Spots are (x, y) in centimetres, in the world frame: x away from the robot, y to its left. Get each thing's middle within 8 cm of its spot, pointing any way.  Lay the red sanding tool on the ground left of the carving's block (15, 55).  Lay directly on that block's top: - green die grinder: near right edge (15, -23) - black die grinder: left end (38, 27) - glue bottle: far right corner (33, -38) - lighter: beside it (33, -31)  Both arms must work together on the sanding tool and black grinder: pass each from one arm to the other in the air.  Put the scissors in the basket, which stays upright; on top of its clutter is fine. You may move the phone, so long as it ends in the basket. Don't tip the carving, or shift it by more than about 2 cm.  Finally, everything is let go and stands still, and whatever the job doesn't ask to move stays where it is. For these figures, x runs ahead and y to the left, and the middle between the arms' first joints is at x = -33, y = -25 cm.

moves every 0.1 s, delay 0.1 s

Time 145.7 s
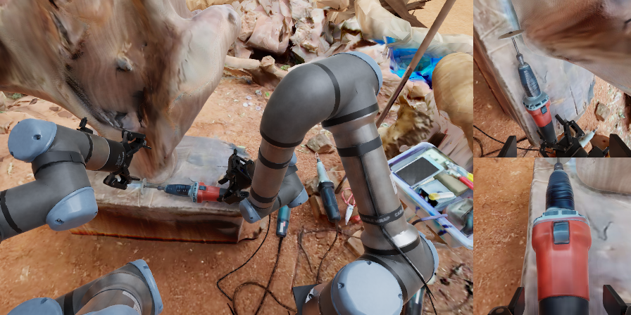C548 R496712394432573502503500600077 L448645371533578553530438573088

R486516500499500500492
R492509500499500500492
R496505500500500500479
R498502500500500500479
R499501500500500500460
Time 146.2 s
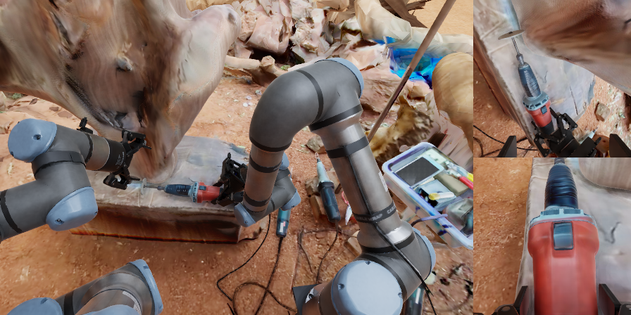C548 R492716394432573502503500600069 L448645371533578553530438573088

R500500500500501500460
R501500500500501500460
R501500500500501500460
R501500500500500499460
hold
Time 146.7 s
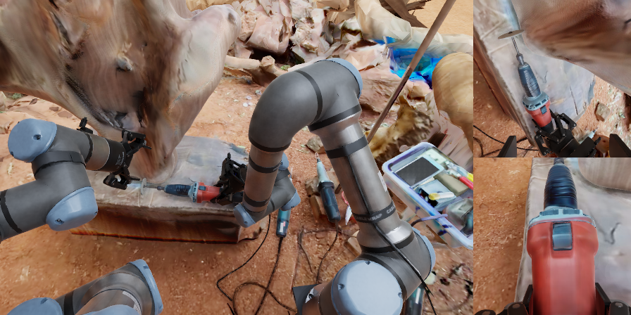C548 R492716394431573502503500600058 L448645371533578553530438573088

hold
hold
hold
R503494497 L508504499500500500493
R505488493 L516507498501500499493
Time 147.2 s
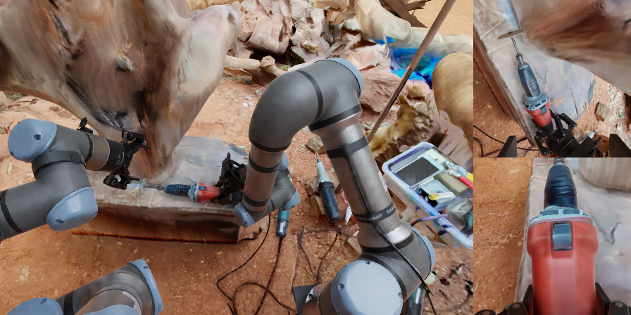C548 R492716394432573502503500600058 L448645371533578553530438573088

R509475486499501500490 L533516496501499498493
R512461479 L546523494502499497490
R516451474492502502490 L563531492503498497500
R519446469484503503490 L575537490504498496500
R520448469475505504490 L583540489504498496500
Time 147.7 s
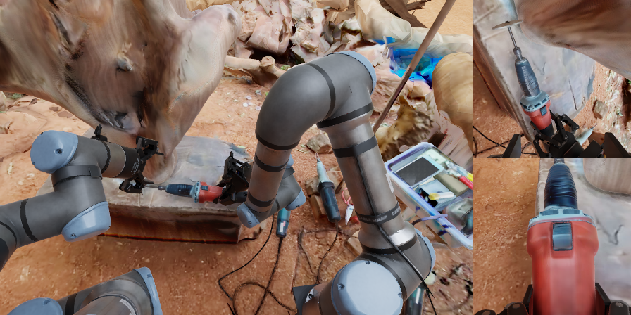C548 R496706387432573498504506600058 L462652370534576555527436572079

R521451470468506504490 L588542487504498495500
R520457473463507505490 L586541487504498495500
R519461476461507505490 L582539487504498495500
R517465479461507505490 L572535488504498495500
R515467482462507505490 L563531489504498496500
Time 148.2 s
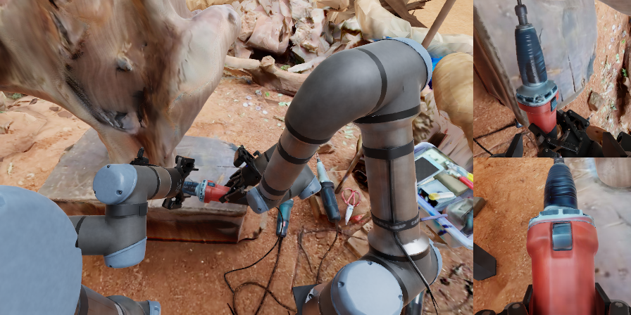C548 R502694379428566477509542590058 L487664367536572559523432570078

R513470484466507505490 L551525491503499497500
R511473487469506504490 L541519493502499498500
R509478490476505503490 L527513495
R507482493481504503490 L517508497
R504487496488503502490 L509505498
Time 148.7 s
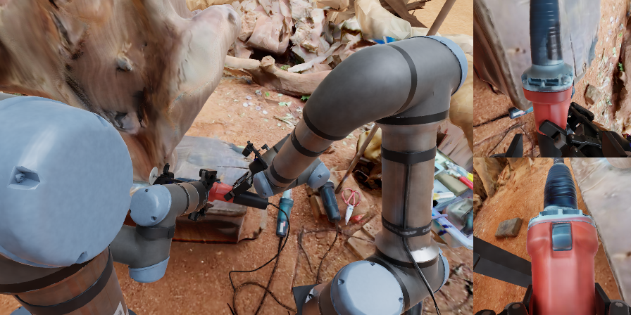C548 R505688375425555463512566574058 L498669366537570561521430568078

R503491498493502502490 L505503499
R501494499496501501490 L502501500
R500495500
R500496501
R500496501
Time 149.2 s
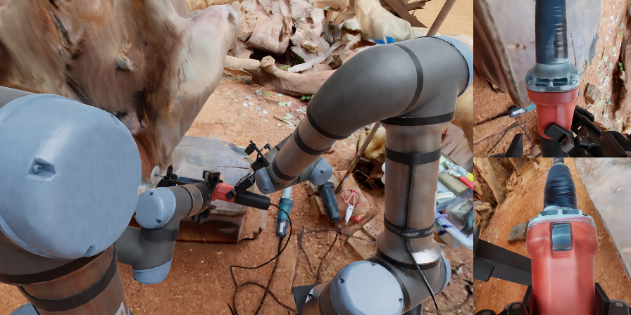C548 R506687374424552461513571569058 L499669365537570561521430568078

R500496501
R500496501
R499496501
R499497502 L502506503
R499497501 L504511507500500499500
R500498501 L509522514500499498500
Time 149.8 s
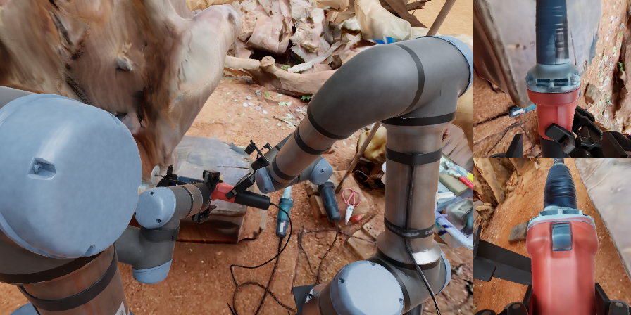C548 R506686374424552461513571569058 L499670366537570561521430568078

R500498501 L513530520
R500498501 L516535524
R500498501 L517537527499500498500
R500498501 L518537528
R499498501 L518535528
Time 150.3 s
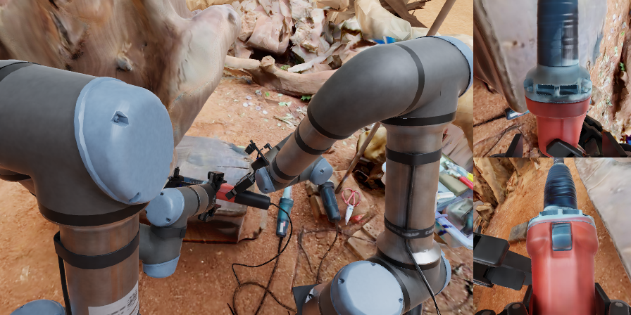C548 R506686374424552461513571569058 L504680373538570561519430569078

R499498501 L516530524
L514525520
L509517514500500500493
L506511508500500500493
L503506504500500500480
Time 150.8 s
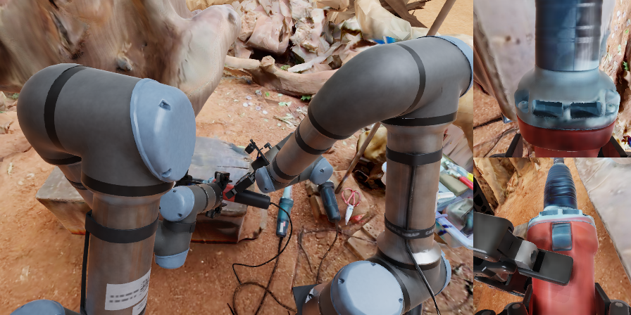C548 R506686374424552461512571569058 L507687379539570560519430569078

L501503501500500500480
L501501500500500500460
L500500500500500500460
L500501499500500500460
L499502498499500500460
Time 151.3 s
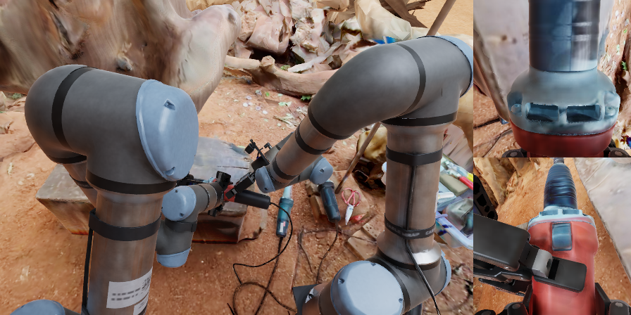C548 R506686374424552461513571569058 L508687380539569561519429568058

L499502498499500500460
L499502498499500500460
L499502498
L500502498
L500502498
L500502498
L500502498
L499502498
R500500500501500501517 L499502498
R500499500501500501517 L499502498
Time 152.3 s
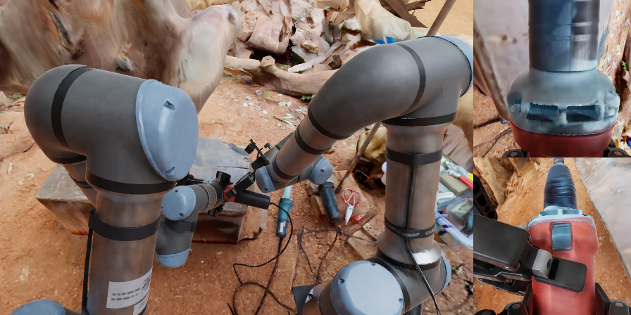C548 R506686374424552461513571569058 L508687380539569561518430569058

R500499500501500501517 L500502498
R501499500500500501517 L500502498
R507496503500500500514 L500502498
R514494506
R528486513
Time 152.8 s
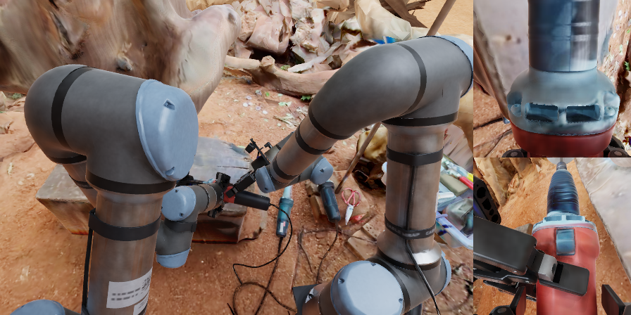C548 R506685375423551461512571569075 L507688379539570560519431569058

R539478518
R553480526503504496500 L491498498499499500490
R562483531506508493500 L481498495496498501490
R570497536511515488500 L459497489489496501490
R574510540515522483500 L440496484483494502490
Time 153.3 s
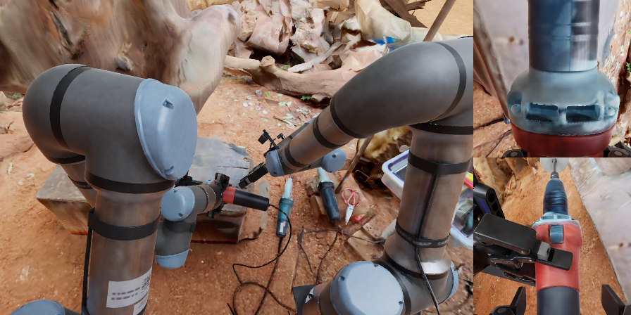C548 R520679382423554466517568571075 L505688378538572559518432571058

R576521542518526479500 L419496478477493502490
R578529544519530477500 L405496474473491502490
R579532545520531476500 L395497471472491502490
R579533545521532476500 L390498469471491502490
R580535544521533476500 L388501469473493502490
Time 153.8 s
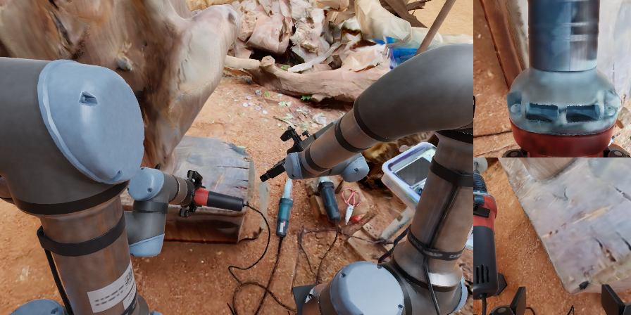C548 R542685396433574499550546573075 L478687372531586541513453587058

R581538542521533476500 L387504470475494502490
R583542538521533475500 L387508473479496502490
R584546535520533475500 L387511475483497502490
R586552530520533475500 L386514480487499501490
R588557526519534475500 L385517482489501501490
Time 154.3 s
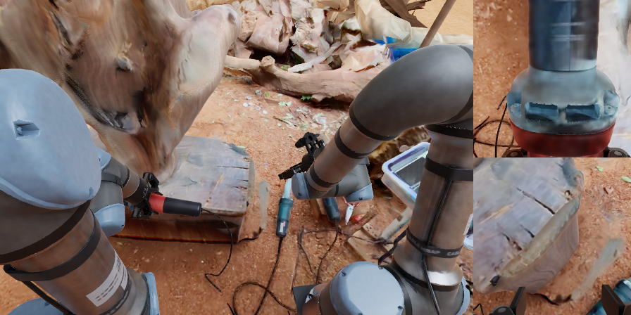C548 R565697409459584536580515558075 L444689364527594522510475596058

R589563520518534475500 L385520484491502501490
R589568515517533475500 L385522485492503501490
R589572510516532477500 L385523485493503501490
R589574507514531478500 L384524486494503501490
R588575507513526484512 L384524486494503501490
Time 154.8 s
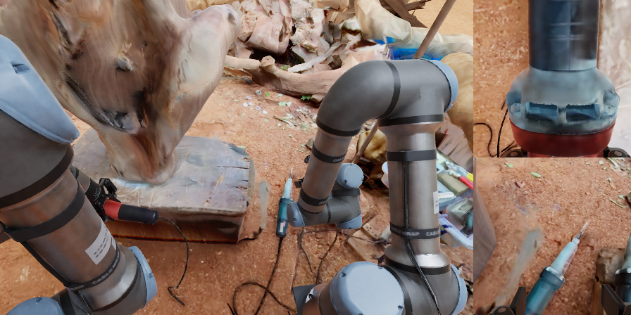C548 R591717416496580560595484528075 L410696360526596513512483598058

R587576507511523488512 L384525486494503501490
R583573507508517495512 L384525485494503502490
R579571507506512500512 L384525485494503502490
R569562507504508503500 L384527486494503502490
R560555506503505504500 L385528487494504501490
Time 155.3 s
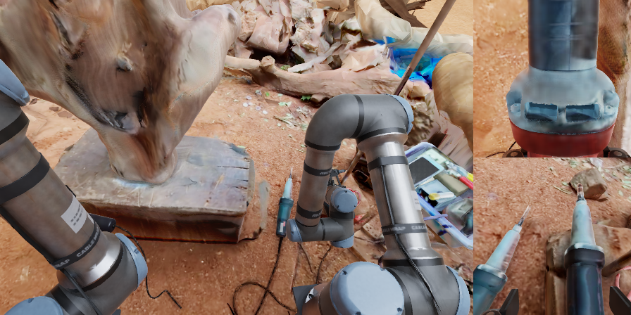C548 R615738419514574566597476507087 L375703356524597506516489598058

R547543504502503504500 L386532488494504501490
R536534502501502503500 L387536490494504501490
R524524500 L389542493494505502490
R515516499 L392548495494505502490
R509510498 L397557500495505502490
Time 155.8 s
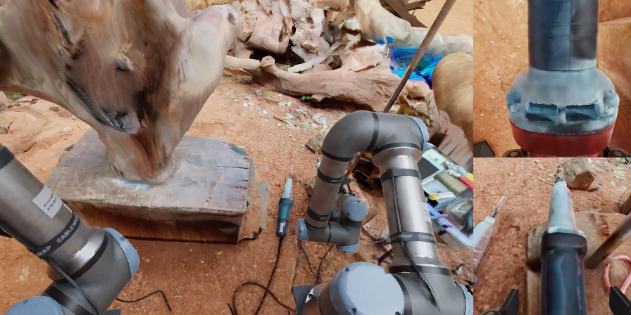C548 R627748421513572568598479504087 L338715353523597499521496598058

R505507497 L402565504496506502490
R503505496 L413576510497507502490
R502504496 L423585516498507503490
R502504496 L434593521499508503490
R502504496 L443598524500508503490
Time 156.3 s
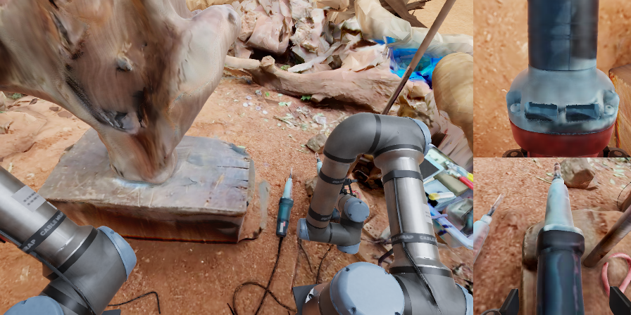C548 R627749422512572568598480504087 L314735356520598495527500596058

R502504496 L453595523500507502490
R501504497 L461591522500507502490
R501503497 L472583517500505501490
R501502498 L480577513500504501490
L488572508
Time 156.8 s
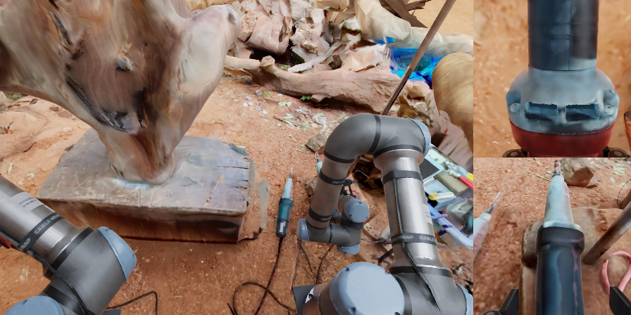C548 R628750421513573567598479504087 L302762362518598494533500594058

L493569504
L497565502
L499562501
L500551500
L500542500
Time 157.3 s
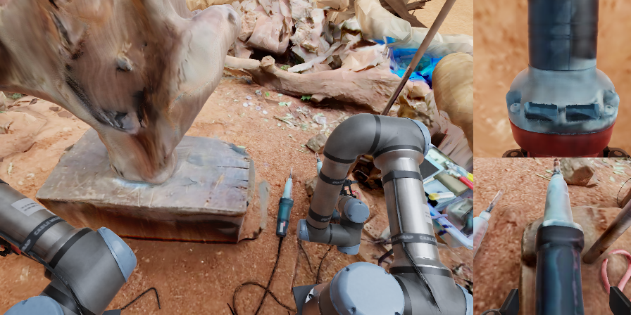C548 R628750421513573567598479504087 L300782363517598493535500594058

L500531500
L500524500
L500516500
L500510500
L500505500
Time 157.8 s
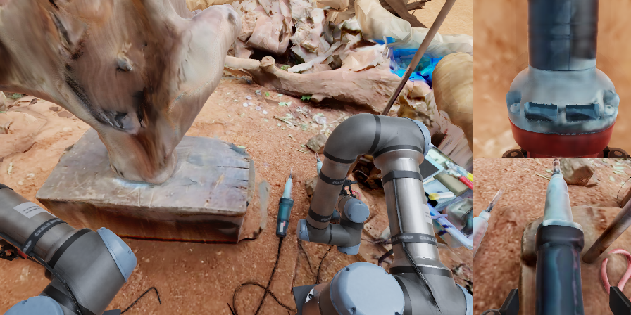C548 R628750420513573567598479504087 L300790363517598493535500594058

L500502500
hold
hold
hold
hold
R500504505 L500499499500500500520
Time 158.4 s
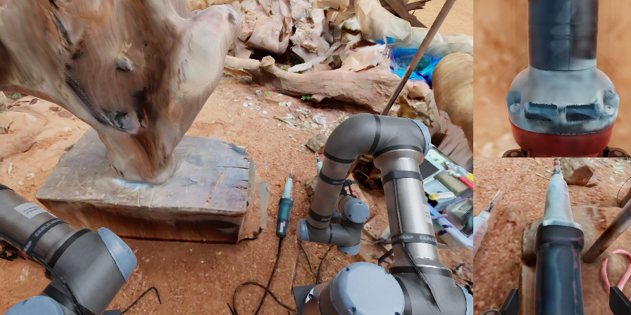C548 R628750420513573567598479504087 L300791363517598493535500594058

R500509509 L500499500500500500520
R501518517 L500499500500500500520
R502528523 L499499500500500500520
R503533527 L498492500500500500519
R504535530 L497485501500500500505
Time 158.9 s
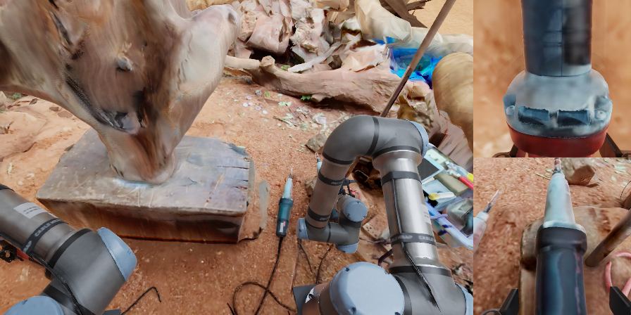C548 R628754425513573567598479504087 L300791363517598493535500594078

R505535531 L495468502
R505535530 L494454502
R505530526 L497441500500499500511
R505526522 L501431497500498499511
R504518514 L511421490500497499511
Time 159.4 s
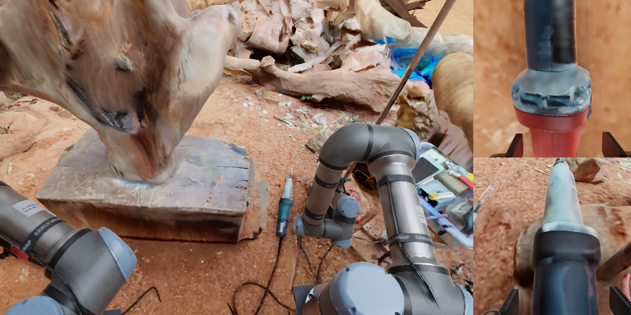C548 R629764434513573567598479504087 L299779364517598493535500594077

R503511508 L521414484500496498511
R502506504500500500488 L530409479500495498505
R501503501500500500488 L536406476499494497500
R501502500500500500460 L537409476499494497500
R500501499500500500460 L537413476499494497500
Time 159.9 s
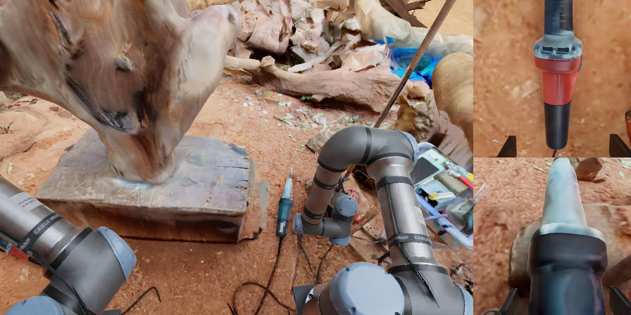C548 R630766436513573567598479503077 L306752359519598494531500595088

R499502499500500500460 L533423479499494498500
R498502499500500500460 L529433481500495498500
R498502499500500500460 L523447485500496499500
R498502499500500500460 L519458487500497499500
R498502499 L513472491
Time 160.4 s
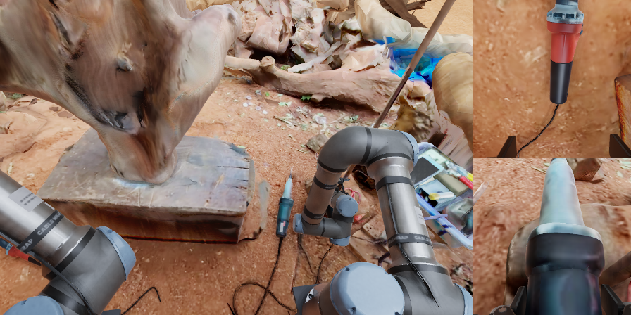C548 R630766436514572568598479503074 L314731354521597494526500597088

R498502499 L508483494
R498502499 L505491497
R498502499 L502496498
R498502499 L501498499
R498502499
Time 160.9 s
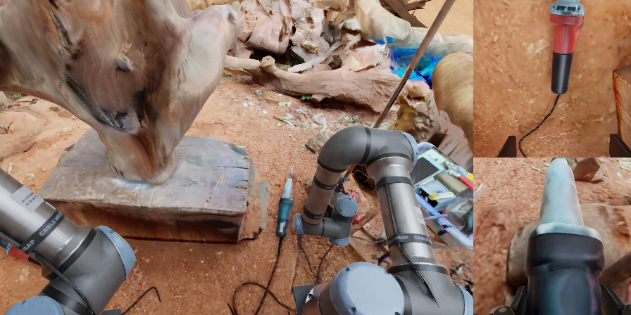C548 R630766436514572568598479503074 L316727353522597494525500597088

R498502499
R498502499
R497494499 L508494499
R495487499 L515488499502499499500
R490473497 L531474498504499498500
R487460497500499500490 L545462499505498498500
R475446493501497499490 L560449498507498497500
R464438487501495498490 L571440498508498497500
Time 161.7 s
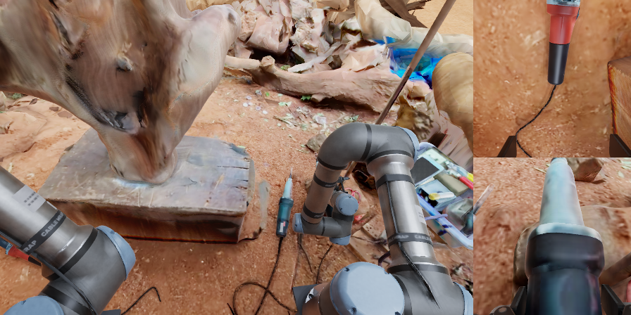C548 R626759434513573567598479504074 L326719352524597498523496597088

R450430479502493497490 L579434498509498497500
R439425474502492496490 L583430498510498497500
R432421470501489497490 L586430498510498496500
R427419467500487499490 L588430499510498496500
R425418465499482503490 L591434500510498496500
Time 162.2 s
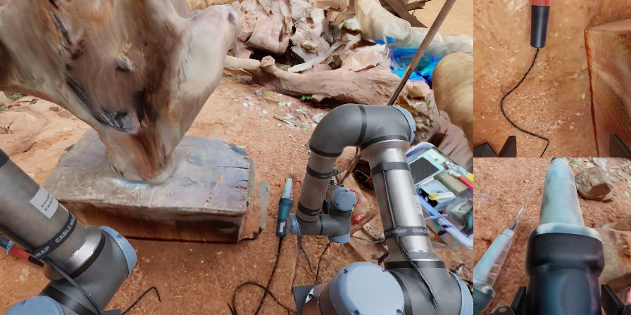C548 R608738426508573568596476514074 L350698352527596509521485597088

R424417464497478506490 L594438500511498496500
R423418463495473511490 L598444502511499496500
R422419462492469515490 L601450503512499497500
R422420461490466518490 L604457504512500497500
R422421460489464520490 L607463505512501497500
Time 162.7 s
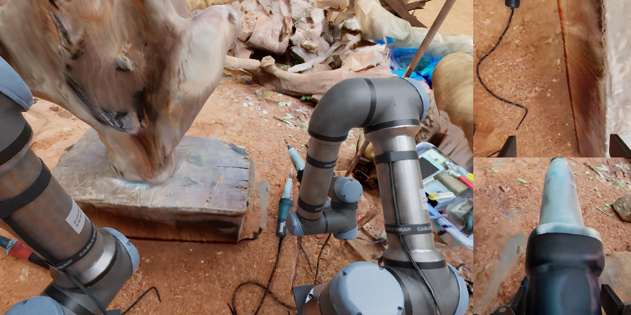C548 R588716416485577562592487538074 L376682352530594519519475595088

R422424459488463522490 L609471507512501497500
R420426458486463523490 L610477508513502497500
R416433456484464523490 L611484509513502497500
R412439454482465523490 L612489510513503497500
R407450452479466522490 L612493511513503497500
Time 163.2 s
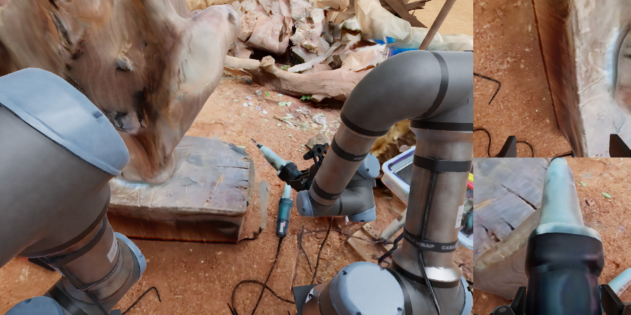C548 R564696403448577537571514569074 L409674355532589531519462590088

R402459452477467522490 L613495511513503497500
R398471451474469520490 L613496511513503497500
R396480450473471519490 L613496511514503497500
R399487452473474517490 L614496511514504497500
R403492453473475515490 L614495510514504497500
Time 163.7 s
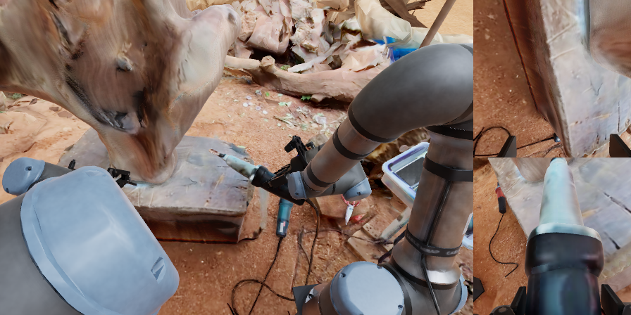C548 R534687388427568497539546580074 L442672360535584542520449584088

R414495459476479513490 L615495510514504497500
R424497464478481511490 L615495509513504497500
R440497472483485509490 L611496508513503497500
R453498478487488507490 L608496508512503497500
R469498486491492505490 L596496507512502497500
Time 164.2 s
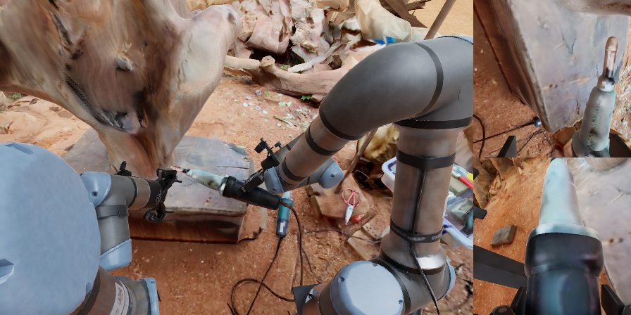C548 R511686376424556467518567572074 L475671363539577551522438575088

R480498492495495504490 L586497507510502497500
R489498496497498502490 L570498505509502497500
R494498499 L557498504507502498500
R496498500 L539499503505501499500
R498498501 L524500502
